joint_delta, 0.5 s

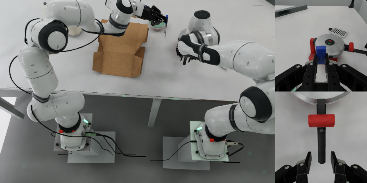R joints 13 -20 11 -147 5 126 35, 367 -227 104, -2 0 -100, -23 -97 0, 42. L joints 17 29 -62 -107 -61 150 105, 560 -93 210, 6 -91 -42, -100 -7 -1, 18. Camera -313 19 1129, 41 2 -91, 6 -100 1

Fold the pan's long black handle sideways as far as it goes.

R501507501475498540496499 L500500500500500500500482
